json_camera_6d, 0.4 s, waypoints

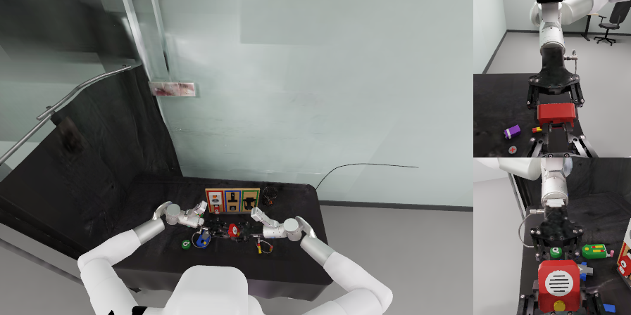R -3 340 985, -93 15 34, 16 -66 74, 50. L -45 334 989, 95 30 6, -16 66 -74, 24. Camera 1186, 1 -68 -74
{"right": {"position": [-0.003, 0.340, 0.985], "rotation": [-0.339, -0.738, -0.583, 0.163, -0.657, 0.736], "gripper": 0.050}, "left": {"position": [-0.045, 0.334, 0.989], "rotation": [0.264, -0.689, -0.674, -0.163, 0.657, -0.736], "gripper": 0.024}}

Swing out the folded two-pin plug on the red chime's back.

{"right": {"position": [-0.004, 0.348, 0.991], "rotation": [-0.022, -0.755, -0.655, 0.162, -0.649, 0.743], "gripper": 0.035}, "left": {"position": [-0.044, 0.341, 0.994], "rotation": [-0.060, -0.757, -0.651, -0.162, 0.651, -0.742], "gripper": 0.007}}
